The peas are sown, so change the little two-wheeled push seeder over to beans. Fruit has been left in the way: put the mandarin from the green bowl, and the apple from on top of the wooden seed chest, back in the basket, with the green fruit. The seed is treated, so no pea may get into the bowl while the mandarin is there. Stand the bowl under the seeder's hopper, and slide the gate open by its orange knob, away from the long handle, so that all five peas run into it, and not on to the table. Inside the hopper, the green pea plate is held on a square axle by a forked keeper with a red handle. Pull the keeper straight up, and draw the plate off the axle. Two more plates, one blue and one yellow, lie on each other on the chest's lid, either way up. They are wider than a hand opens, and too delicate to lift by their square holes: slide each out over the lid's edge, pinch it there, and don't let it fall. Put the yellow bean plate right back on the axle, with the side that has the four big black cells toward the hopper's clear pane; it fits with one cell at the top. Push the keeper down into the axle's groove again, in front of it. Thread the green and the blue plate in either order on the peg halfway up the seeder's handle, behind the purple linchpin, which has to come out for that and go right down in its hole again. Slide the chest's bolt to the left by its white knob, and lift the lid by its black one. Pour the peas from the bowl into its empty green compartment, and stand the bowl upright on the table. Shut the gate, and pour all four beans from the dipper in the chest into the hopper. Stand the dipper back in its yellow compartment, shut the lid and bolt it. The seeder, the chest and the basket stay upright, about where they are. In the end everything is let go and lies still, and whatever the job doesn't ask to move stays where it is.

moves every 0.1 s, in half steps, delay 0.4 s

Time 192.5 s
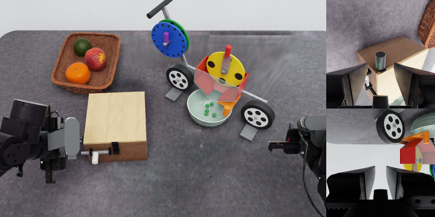C550 R579644355501540591400502500018 L441659352519580557493443582043

L504498500
hold
hold
hold
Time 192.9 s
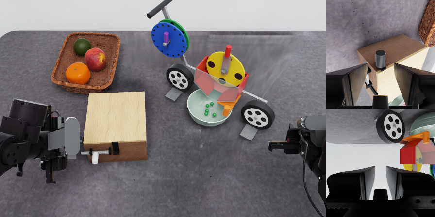C550 R579644355501540591400502500018 L442658352521579557494443582043

hold
L504512509
L510524517499502498500
L512530521
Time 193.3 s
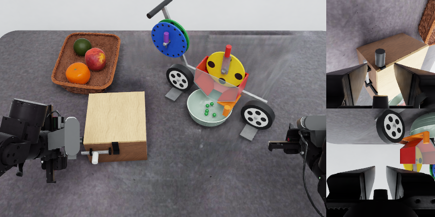C550 R579644355501540591400502500018 L442658352522579557494443582043

L510526522
L507522521
L507520521
L506512513502500499492
L502504505502500499492
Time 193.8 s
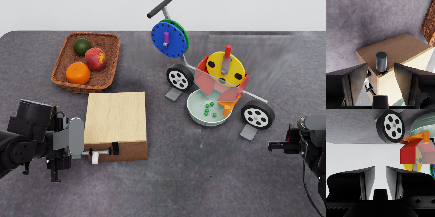C550 R579644355501540591400502500018 L444663355523580556494444583043

L501500502502498499484
L500500500500498500484
L500500500500498500484
L498500501500498500485
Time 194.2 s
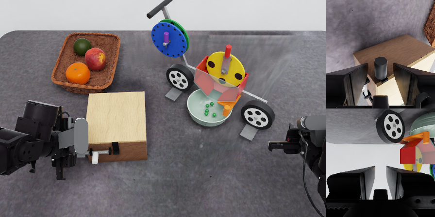C550 R579644355501540591400502500018 L445666358523579556494443582038

L498500501500498500487
L497500499500498500488
L498500501500498500492
L498500501500498500492
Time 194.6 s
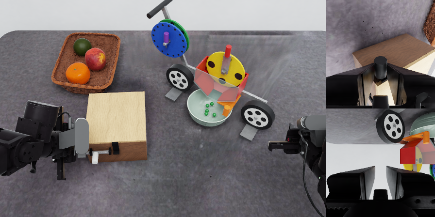C550 R579644355501540591400502500018 L445666358523579557494443582019

L498474501503498501492
L498446501
L496420511507500501490
L496408520509500500490
